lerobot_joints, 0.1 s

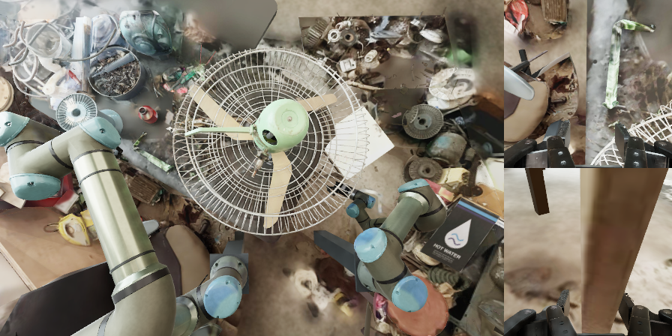R joints 31 29 82 -176 -43 -304, 403 -331 -604, 47 63 -61, 81 -59 2, 56. L joints 119 -72 81 -84 -99 152, 430 649 229, -16 -27 -95, 86 -51 0, 52. Camera 340 212 1006, 10 -1 -99, -2 -100 1
{"right_j1.pos": 31.4, "right_j2.pos": 29.0, "right_j3.pos": 82.3, "right_j4.pos": -176.2, "right_j5.pos": -43.2, "right_j6.pos": -303.7, "right_grip.pos": 64, "left_j1.pos": 119.1, "left_j2.pos": -71.5, "left_j3.pos": 81.1, "left_j4.pos": -84.0, "left_j5.pos": -98.8, "left_j6.pos": 151.6, "left_grip.pos": 59}

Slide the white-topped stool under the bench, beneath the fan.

{"right_j1.pos": 31.0, "right_j2.pos": 29.2, "right_j3.pos": 82.9, "right_j4.pos": -176.1, "right_j5.pos": -43.7, "right_j6.pos": -304.4, "right_grip.pos": 64, "left_j1.pos": 119.1, "left_j2.pos": -71.5, "left_j3.pos": 81.1, "left_j4.pos": -84.0, "left_j5.pos": -98.8, "left_j6.pos": 151.6, "left_grip.pos": 59}
